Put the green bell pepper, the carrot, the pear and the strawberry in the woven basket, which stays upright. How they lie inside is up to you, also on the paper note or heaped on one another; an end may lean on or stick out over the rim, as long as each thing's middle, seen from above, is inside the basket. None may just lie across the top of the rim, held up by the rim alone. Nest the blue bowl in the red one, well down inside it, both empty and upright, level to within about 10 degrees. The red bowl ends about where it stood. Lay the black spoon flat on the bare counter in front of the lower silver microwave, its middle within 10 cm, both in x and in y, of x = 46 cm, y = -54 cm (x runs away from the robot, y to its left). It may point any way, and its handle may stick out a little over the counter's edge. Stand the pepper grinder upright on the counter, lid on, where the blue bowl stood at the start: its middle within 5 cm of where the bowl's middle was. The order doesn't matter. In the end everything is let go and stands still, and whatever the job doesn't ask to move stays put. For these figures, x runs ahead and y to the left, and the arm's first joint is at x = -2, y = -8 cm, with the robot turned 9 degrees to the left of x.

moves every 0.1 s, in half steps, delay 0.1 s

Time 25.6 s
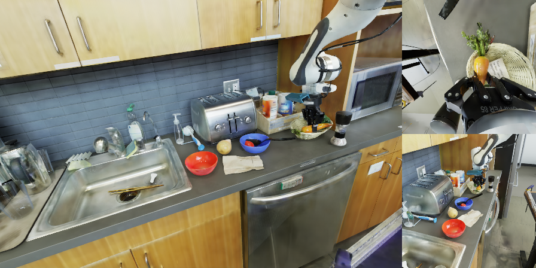C525 R622614464503599484490516598033e619475380

R493506520503492502507
R494506518503492502500
R495508516503492502500
R495508514500494503500
R498508509
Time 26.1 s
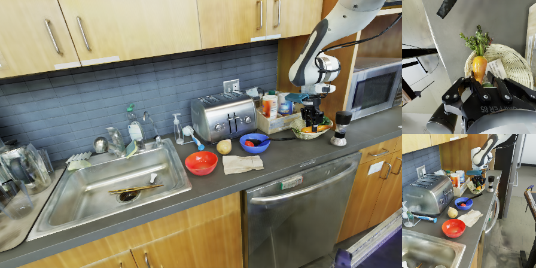C525 R621614465503599486488515598044e619475381

R501506506
R502504504
hold
hold
R500496497
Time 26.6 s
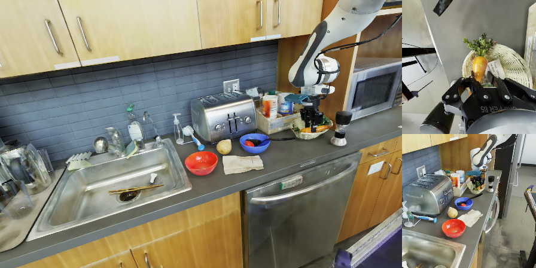C525 R621615467502599486486515598044e619476382

R498496496
R498498496
R498498496
R499498494
R501498496
R501498496
R501480496
R501464496
R496434495502498501500
R494410495503496500500
R458402486504486501500
R425404474506474502500
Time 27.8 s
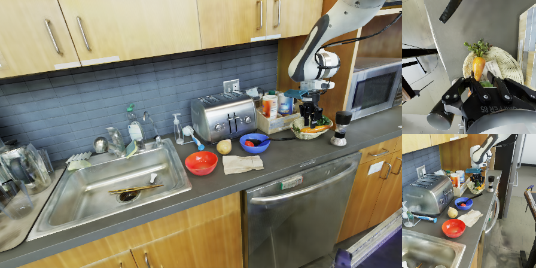C525 R619608468501599486486514598044e619474379

R380426461510458503500
R347450447515446503500
R332482441519434504510
R330504444525428503510
R335520448526426502521
